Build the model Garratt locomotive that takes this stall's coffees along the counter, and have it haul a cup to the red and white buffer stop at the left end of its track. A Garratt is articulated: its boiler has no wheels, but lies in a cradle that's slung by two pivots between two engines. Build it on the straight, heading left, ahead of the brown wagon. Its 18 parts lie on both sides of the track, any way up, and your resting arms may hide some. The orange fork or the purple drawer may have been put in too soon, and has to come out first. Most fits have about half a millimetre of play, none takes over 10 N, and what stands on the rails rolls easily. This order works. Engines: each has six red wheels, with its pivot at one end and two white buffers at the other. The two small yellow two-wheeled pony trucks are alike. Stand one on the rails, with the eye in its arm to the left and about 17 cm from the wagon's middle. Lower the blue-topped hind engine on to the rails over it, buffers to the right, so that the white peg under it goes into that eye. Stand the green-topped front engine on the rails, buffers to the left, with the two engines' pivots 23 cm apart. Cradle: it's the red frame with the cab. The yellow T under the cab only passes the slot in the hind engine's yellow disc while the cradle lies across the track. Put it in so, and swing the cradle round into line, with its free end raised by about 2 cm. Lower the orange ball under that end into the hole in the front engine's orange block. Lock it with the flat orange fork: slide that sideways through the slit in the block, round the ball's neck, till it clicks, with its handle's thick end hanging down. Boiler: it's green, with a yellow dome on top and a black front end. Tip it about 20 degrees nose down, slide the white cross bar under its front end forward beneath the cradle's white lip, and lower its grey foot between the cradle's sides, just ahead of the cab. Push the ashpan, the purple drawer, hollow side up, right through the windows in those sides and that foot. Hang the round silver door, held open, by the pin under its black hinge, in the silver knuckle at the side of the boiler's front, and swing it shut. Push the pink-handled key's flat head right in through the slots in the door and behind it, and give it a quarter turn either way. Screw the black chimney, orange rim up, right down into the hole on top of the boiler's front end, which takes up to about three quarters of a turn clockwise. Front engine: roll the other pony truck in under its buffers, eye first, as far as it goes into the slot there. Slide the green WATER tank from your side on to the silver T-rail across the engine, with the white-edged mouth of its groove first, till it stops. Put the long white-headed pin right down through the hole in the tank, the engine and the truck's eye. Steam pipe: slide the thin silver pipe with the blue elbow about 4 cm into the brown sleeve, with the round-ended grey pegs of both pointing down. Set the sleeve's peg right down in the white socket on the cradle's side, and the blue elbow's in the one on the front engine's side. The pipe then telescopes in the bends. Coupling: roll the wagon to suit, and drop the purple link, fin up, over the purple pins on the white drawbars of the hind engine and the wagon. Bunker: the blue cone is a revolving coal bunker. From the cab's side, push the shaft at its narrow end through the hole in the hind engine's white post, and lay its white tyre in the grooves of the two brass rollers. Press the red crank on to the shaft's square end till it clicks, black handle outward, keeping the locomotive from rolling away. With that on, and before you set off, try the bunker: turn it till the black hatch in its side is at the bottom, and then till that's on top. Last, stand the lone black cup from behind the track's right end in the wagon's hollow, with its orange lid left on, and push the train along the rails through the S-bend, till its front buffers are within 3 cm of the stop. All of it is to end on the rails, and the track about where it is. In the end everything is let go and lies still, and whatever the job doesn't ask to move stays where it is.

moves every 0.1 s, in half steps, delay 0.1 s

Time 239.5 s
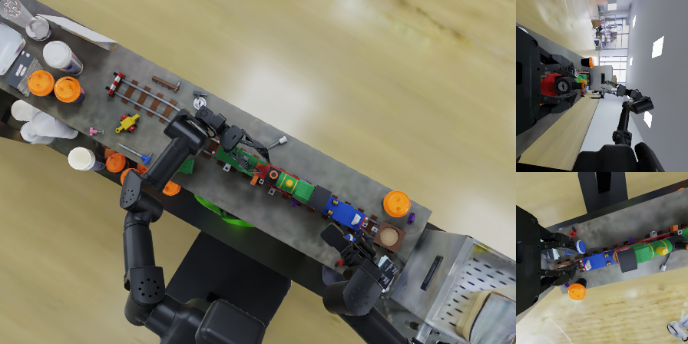C585 R574814228514596522567474569028e588749146 L507821284576503435435498424036e411811254

L447522561521486530500
L431524577528482539500
L425528582532480544500
L422526588533480546495
L420528588531480546495
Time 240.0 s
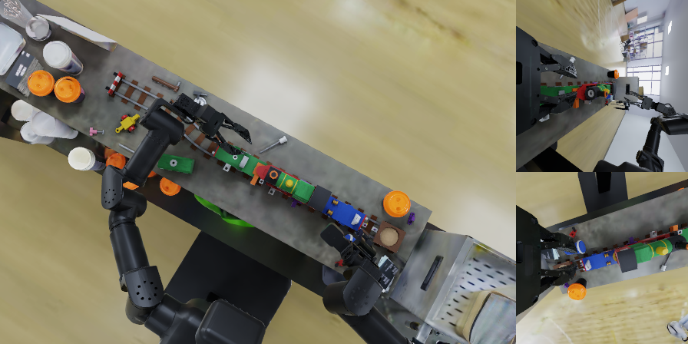C585 R574814228514596522567474569028e588749146 L491830302577542452448497415036e401801257

L424524588532480544495
L424526586532482544500
L431522577528484541500
L436520572526484537500
L433522577528482539500
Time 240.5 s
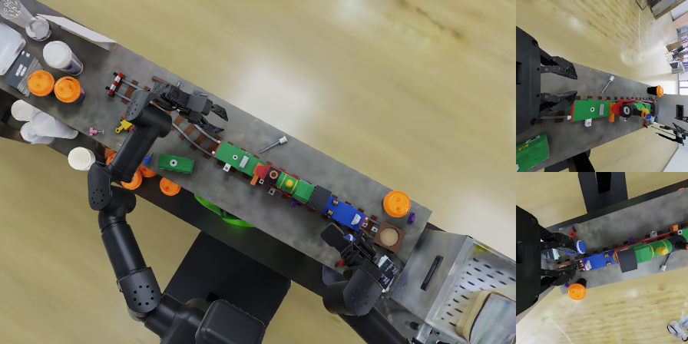C585 R574814228514596522567474569028e588749146 L470838325556581483465504407031e397790259

L427526581530482543500
L429526583532482544495
L429528583532482544495
L438526574526484539495
L447524563522486535500
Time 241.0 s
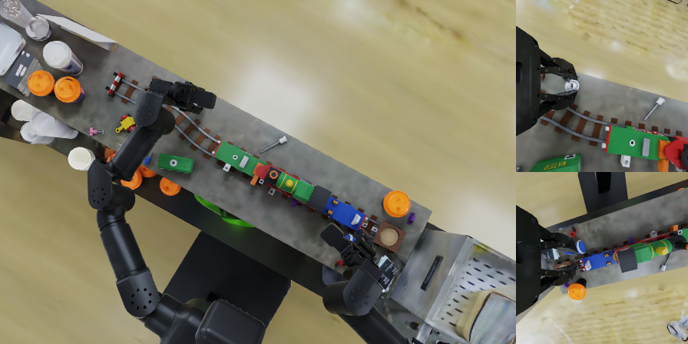C585 R574814228514596522567474569028e588749146 L451845345524596512476518405027e398787260

L459518548517488526500
L472514533512492517500e522514504
L488506517505496509500e516512502
L502508500
L504504498
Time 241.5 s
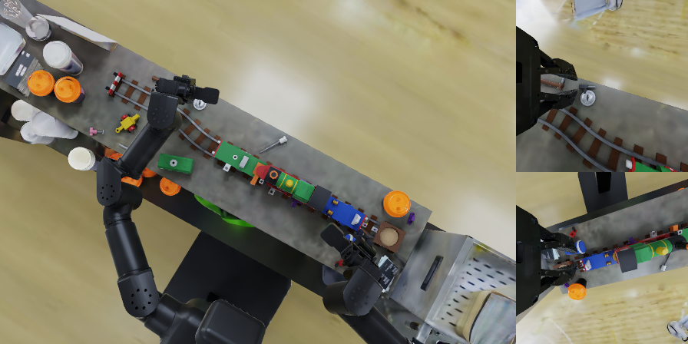C585 R574814228514596522567474569028e588749146 L443848355506597524480525405025e403788261

L504502498
L504502498
L504502498
L504502498
L504500498
L504500498
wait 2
L504508496
L504514496502500498500
L504516496
L498514496502502498500
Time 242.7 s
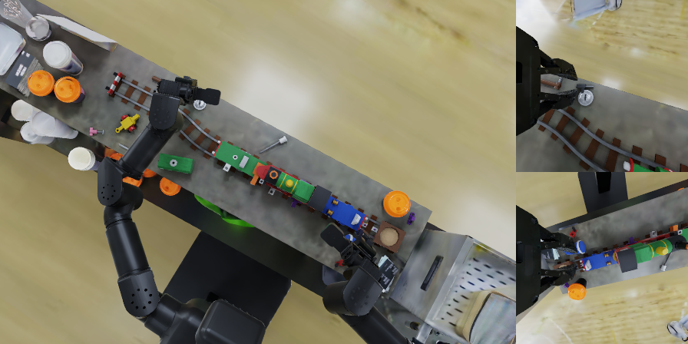C585 R574814228514596522567474569028e588749146 L444850354506597525480526406025e403789261

L498508498
L498510500
L500510502
L500512502
L500512500
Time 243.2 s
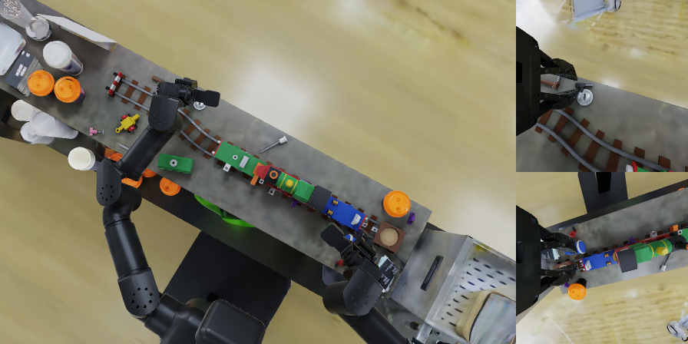C585 R574814228514596522567474569028e588749146 L444852355507596526479527406025e402790261

L502512500
L502510500
L502510500
L500508500
L500508500
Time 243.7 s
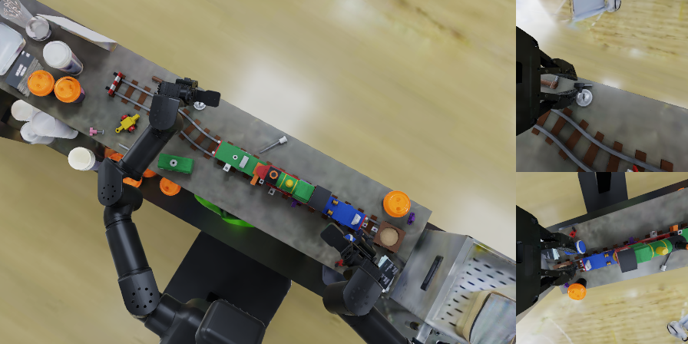C585 R574814228514596522567474569028e588749146 L444854355507596526479527406025e402791261

L500508500
L502508500
L502508500
L502508500
L500508500
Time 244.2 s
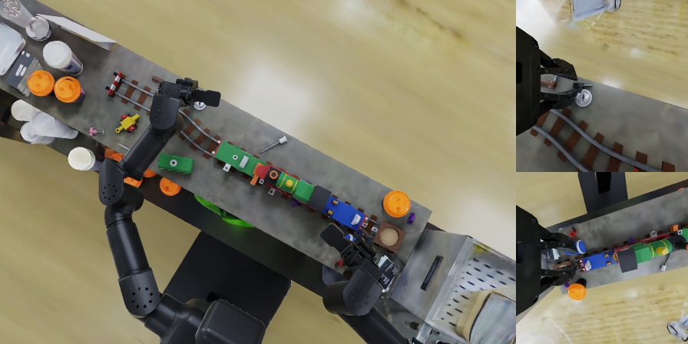C585 R574814228514596522567474569028e588749146 L444855355507596526479527406025e403791261

L500510500
L500510500
L502508500
L502508500
L502506500500500500476
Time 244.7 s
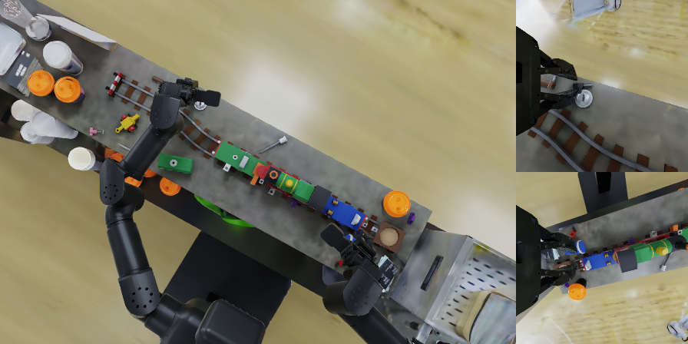C585 R574814228514596522567474569028e588749146 L444856356507596526479527406025e403791261

L500504498500500500476
L500504498500500500483
L500504498500500500487
L498504498500500500487
L498504498500500500487
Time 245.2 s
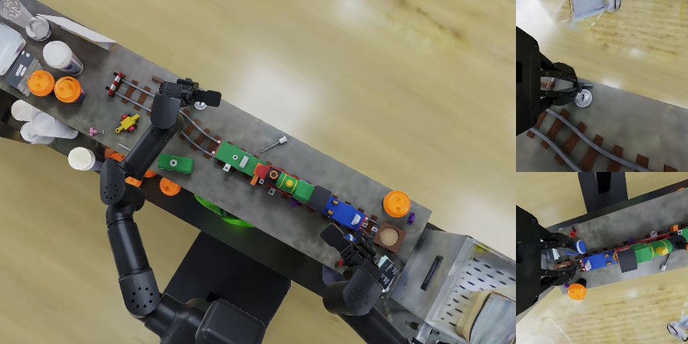C585 R574814228514596522567474569028e588749146 L444856356507596526479527406014e404791261

L498504498
L498504498
L498504498
L498504498
L498504498
L498504498
L498504500
L498504500
L498504500
L498504500
L498504500
L498504500
L498504500
L498490498
L498478498498502502490
L500462502498504502490
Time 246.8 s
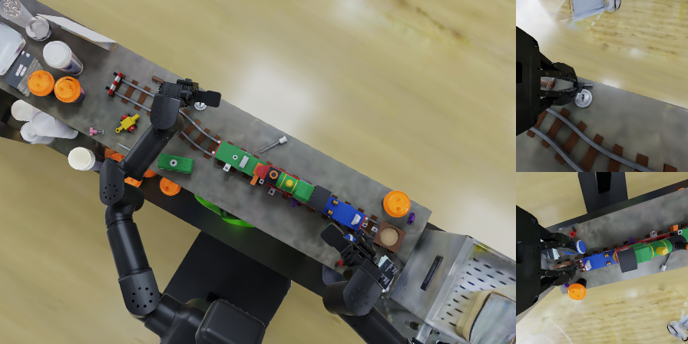C585 R574814228514596522567474569028e588749146 L444856355507597525479526406014e403791261

L501450508502506500490
L506434499502510500490
L507420487500514502490
L523416458498520504490
L533424431498526504490
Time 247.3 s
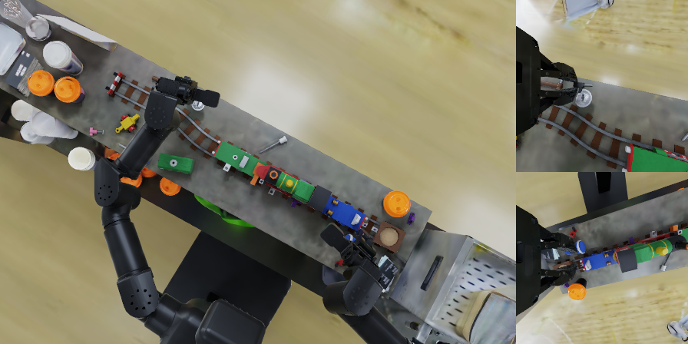C585 R574814228514596522567474569028e588749146 L445844351507597521470523407014e401787261

L546452406498528504490
L548474392495528506490
L546494392495528506490
L541496402496524504490
L536496409496522504490
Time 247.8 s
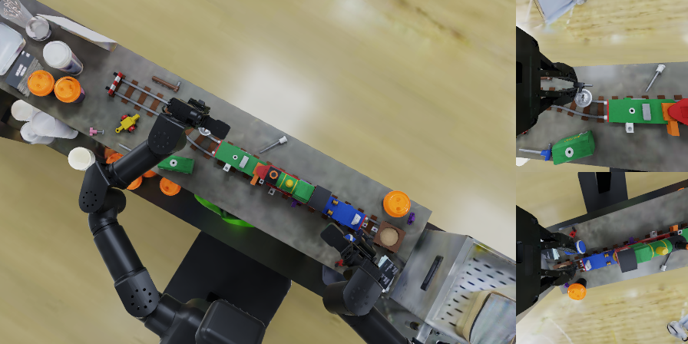C585 R574814228514596522567474569028e588749146 L456836324507599514447516416014e391785258

L537494415498522504490
L535494417498520504490
L535496415496520504490
L535496415496520504490
L535496415498520504490
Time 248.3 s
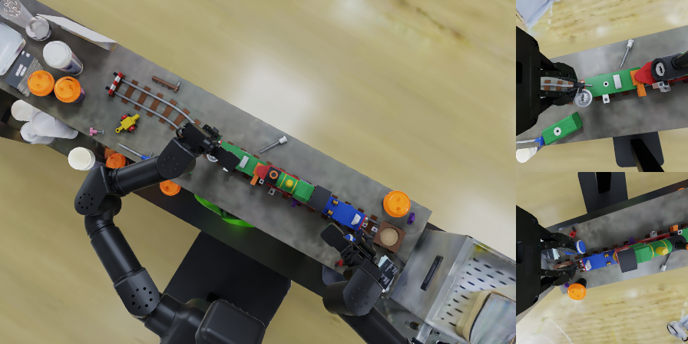C585 R574814228514596522567474569028e588749146 L464836305506599509434511425014e388785256

L538494411498522504490e506484505
L540496408496524504490e511482509
L542490410498524504490
L544492406498524504490
L544512410498526504490
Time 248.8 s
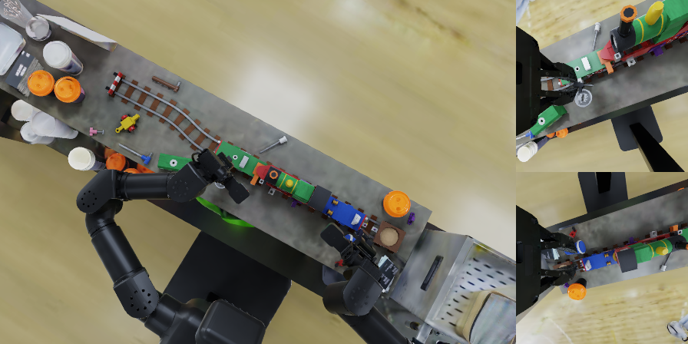C585 R574814228514596522567474569028e588749146 L473837281503600503421504438014e391784258

L539530416496526504490
L524556442496522504490e519500508
L516570467498518504490e510500503
L503560492500510504490
L504548500500508502490
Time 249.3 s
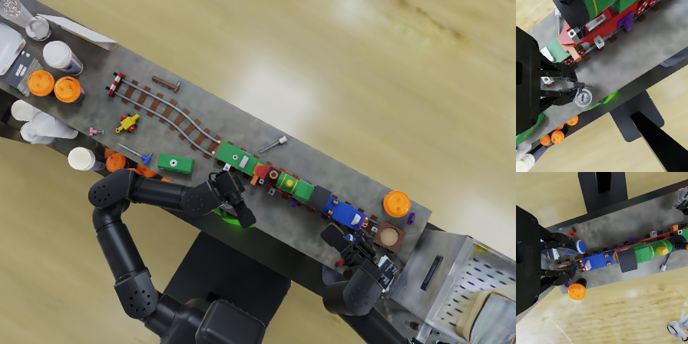C585 R574814228514596522567474569028e588749146 L479849266500600499411499454014e396786259

L502526504
L502506502
L504496504
L506496505
L506496505
L504496504
L504496504
L504496504
L504494504
L504494504
L504496504
L504496504
L504496504
L504496504
L504496504
L504498504503498492490
L502500504505498488490
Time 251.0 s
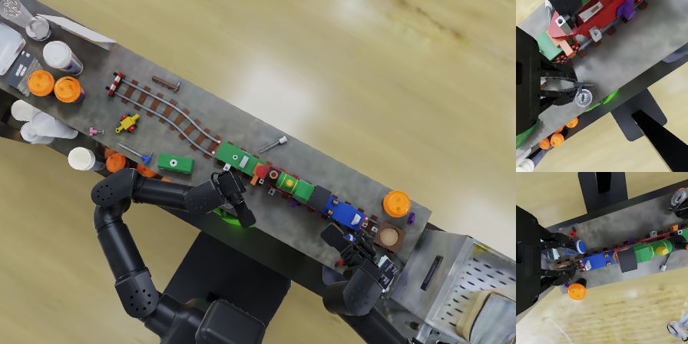C585 R574814228514596522567474569028e588749146 L480853266500600500410500456014e395788259

L494506499505498490490
L496506500503500490490
L496506500503500490490
L494506499503500490490
L496504498
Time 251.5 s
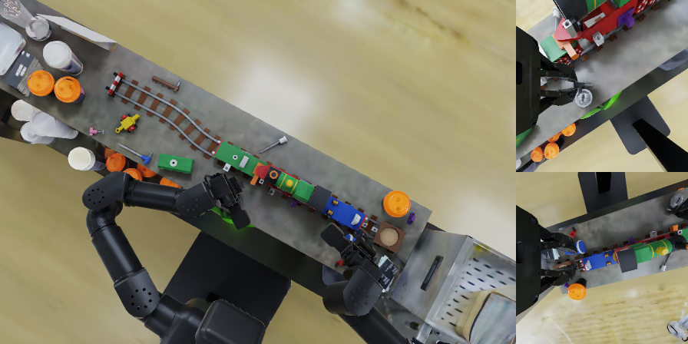C585 R574814228514596522567474569028e588749146 L480854267510599504411511456014e390788257

L496504498502500496490e488490495
L498504498505498492490
L494504499505498492490
L496504502503500492490
L496508500503500490490
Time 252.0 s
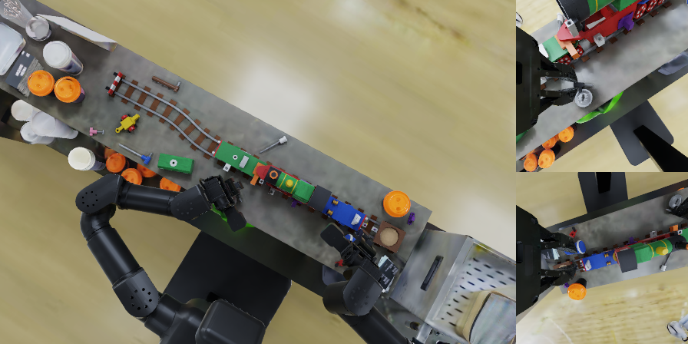C585 R574814228514596522567474569028e588749146 L480855268516598507412518456014e385786255

L494506499505498490490
L494506495503500494490
L496504496
L496502498
hold
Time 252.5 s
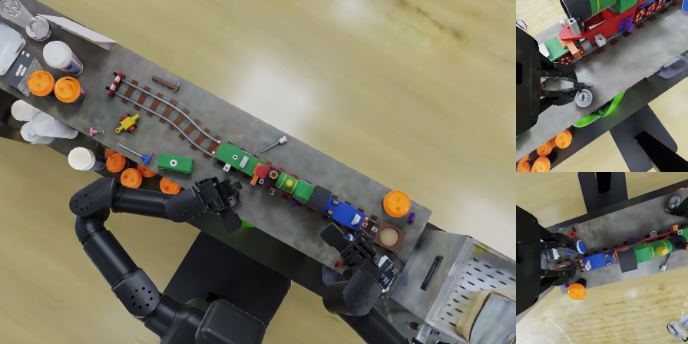C585 R574814228514596522567474569028e588749146 L480856268522597510414524456014e381786252

hold
L500500500500500500514
L502496502
L502496502500500498510
hold
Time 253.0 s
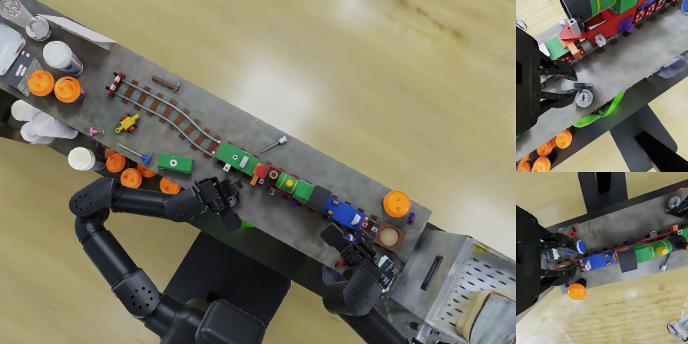C585 R574814228514596522567474569028e588749146 L480855268523597510414525456025e381786252

hold
hold
hold
L498494500
L498484500
L494470497
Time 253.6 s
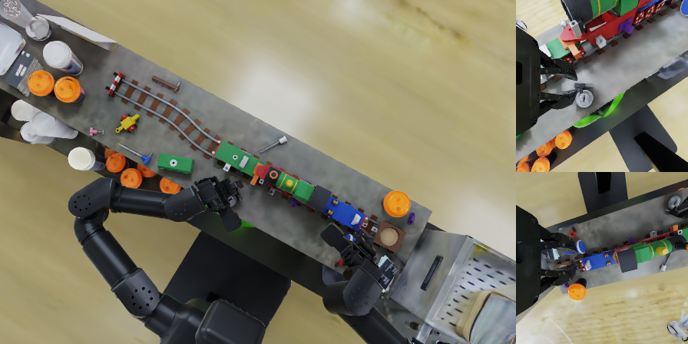C585 R574814228514596522567474569028e588749146 L480855268523597510414525456025e381785252

L492462497
L494466499
L496474502
L498486502
L500494502
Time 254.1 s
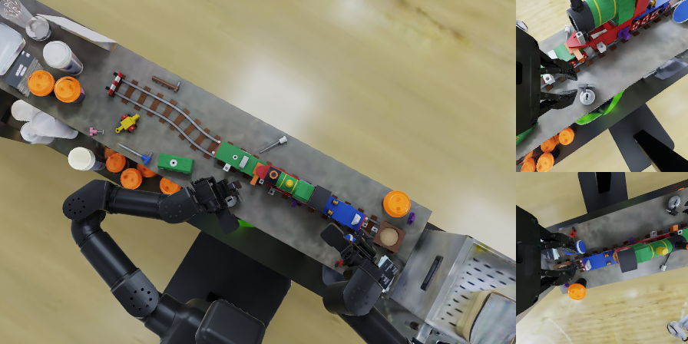C585 R574814228514596522567474569028e588749146 L478848268523597510414525456025e379783251

hold
hold
L500498500492500499500
L500498502484502498500
L501496514476502495500
L500496518468502495500
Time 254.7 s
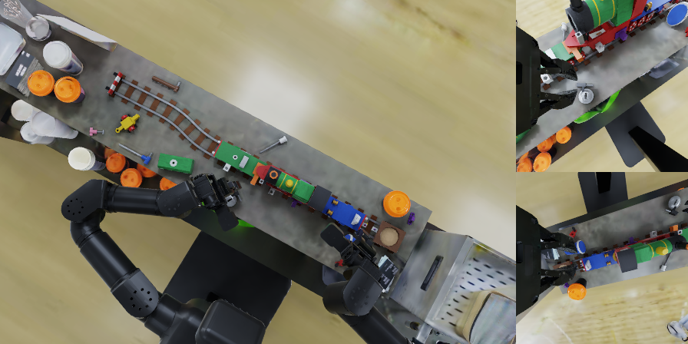C585 R574814228514596522567474569028e588749146 L478848266524597501413522456025e379783251

L498498522466500494500
L498500518466502494500
L501502514466504494500
L501502514466502494500
L499504512466502494500
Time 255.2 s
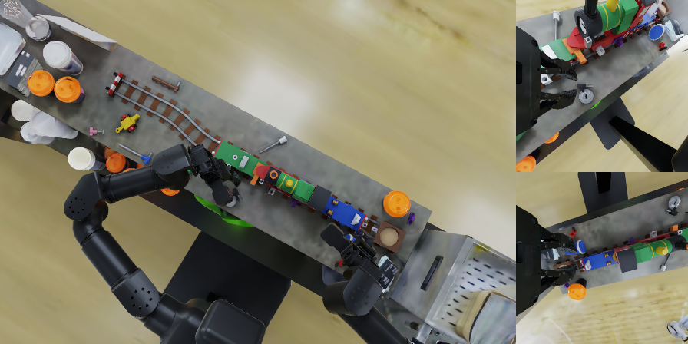C585 R574814228514596522567474569028e588749146 L478847269529590468412512454025e382784253

L499506512468502497500
L501506510472502497500
L501506508474502495500
L501510506478502498500
L499516506480502498500
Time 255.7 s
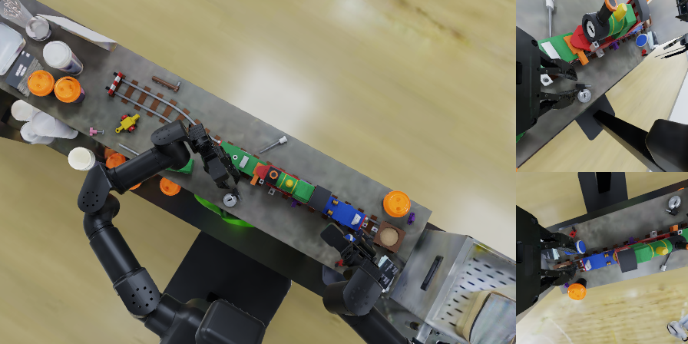C585 R574814228514596522567474569028e588749146 L478847271531579446411504454025e389789256

L502516500482502498500
L500516502482502498500
L500510500490502499500
L500508502
hold
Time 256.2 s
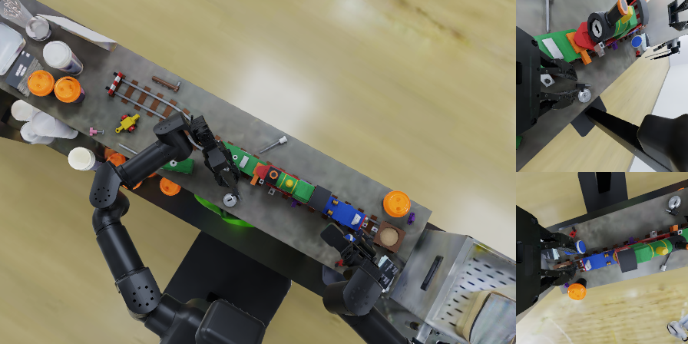C585 R574814228514596522567474569029e588749146 L478849271531572438410501456025e393792257

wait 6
L503506494
L503510490
L505510488498498500500
L503508490
L501508492
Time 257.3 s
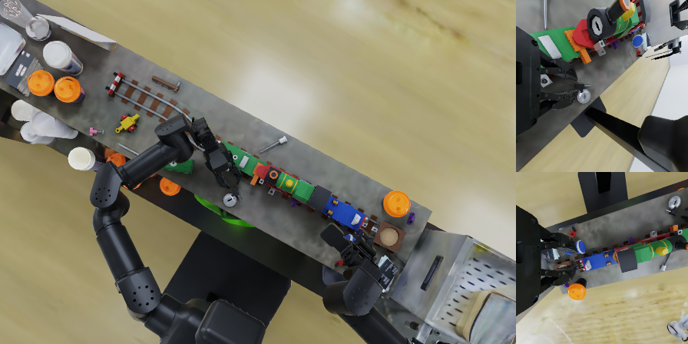C585 R574814228514596522567474569029e588749146 L479852269532571438411500455025e393793257

L501508494
L501506494
L501506494
L501506494
L500506496e498488502
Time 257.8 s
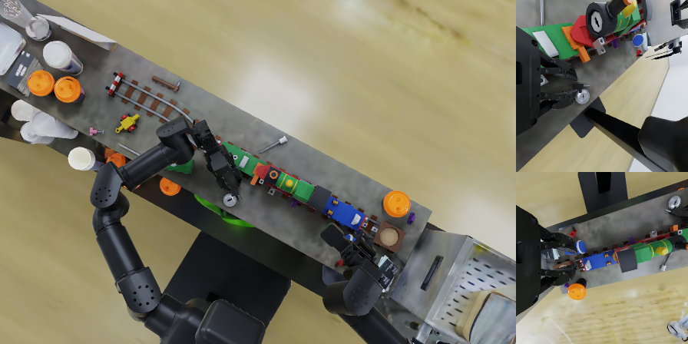C585 R574814228514596522567474569029e588749146 L480853268532571437411500455025e393793257

L500504496e498488502
L500500500
L500500500
L500500498
L500502498500498498500
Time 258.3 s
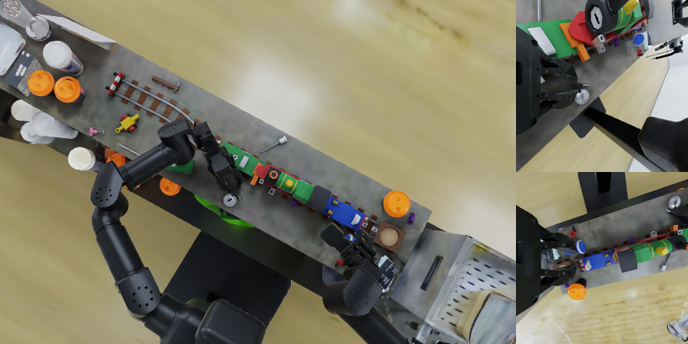C585 R574814228514596522567474569029e588749146 L480854267532571437411500455025e393792257

L500502498
L498504496
L500502496
L500502496
L500504496
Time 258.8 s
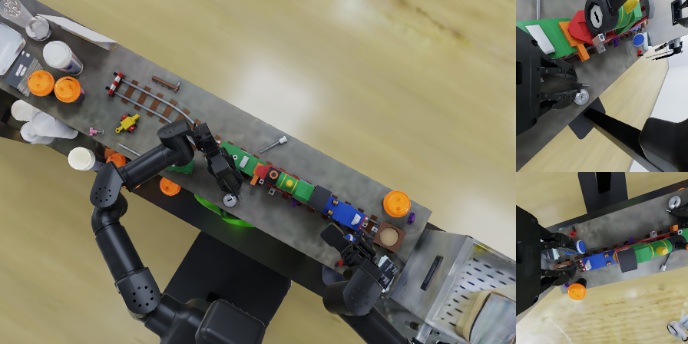C585 R574814228514596522567474569029e588749146 L480855266533571438411501454025e392792257

L500504496
L500504496
L500502498498500500476
L498500500498500500476
L498500500500500500483e500490502
